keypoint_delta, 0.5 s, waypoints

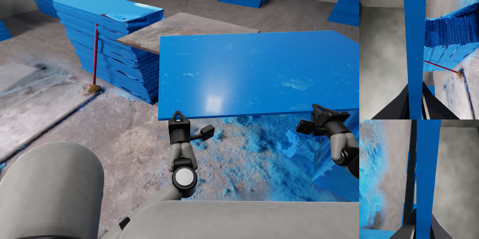R 490 441 472, -7 2 100, -1 -100 1, 11. L -7 444 437, -8 2 100, 2 100 -2, 11. Base. Camera 449, 0 73 68, 100 0 0

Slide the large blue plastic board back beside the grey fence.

R501500500501487500501509499 L500500501501489500501511500 B509524484
